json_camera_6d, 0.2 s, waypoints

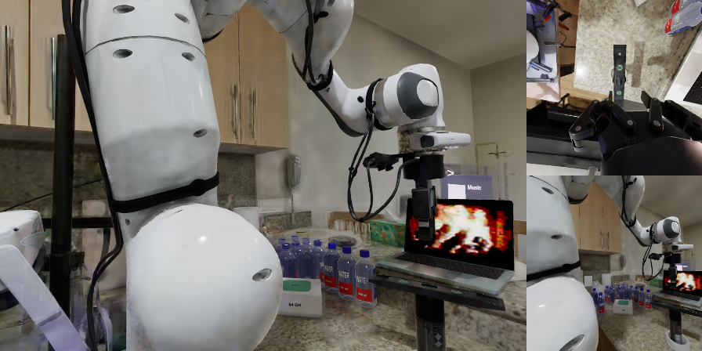R 345 122 533, 4 100 -3, 63 0 77, 66. Camera 406, -3 -100 4
{"arm": {"position": [0.345, 0.122, 0.533], "rotation": [-0.773, 0.050, 0.633, 0.634, -0.004, 0.774], "gripper": 0.066}}

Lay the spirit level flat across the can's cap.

{"arm": {"position": [0.341, 0.117, 0.529], "rotation": [-0.771, 0.041, 0.636, 0.637, 0.012, 0.771], "gripper": 0.067}}
